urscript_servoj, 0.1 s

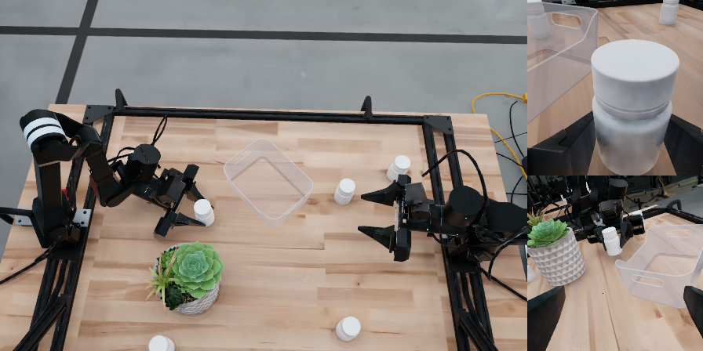R joints -3 20 3 4 5 16, 30 -209 165, 15 97 -19, 95 -20 -26, 80. L joints 35 114 14 68 49 22, 60 139 49, -30 -90 -32, -95 32 1, 42. Camera -320 0 1011, 45 0 -89, 3 -100 1
servoj([-0.0563, 0.3572, 0.0539, 0.0743, 0.0894, 0.2874]) # right
rq_move(0) # right
servoj([0.6066, 1.9874, 0.2523, 1.1836, 0.8472, 0.3801]) # left
rq_move(122) # left

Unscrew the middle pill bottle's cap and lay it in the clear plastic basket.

servoj([0.0129, 0.6304, 0.1808, 0.1466, 0.2259, 0.3438]) # right
servoj([0.6081, 1.6592, 0.2715, 0.8331, 0.8496, 0.3795]) # left
rq_move(255) # left
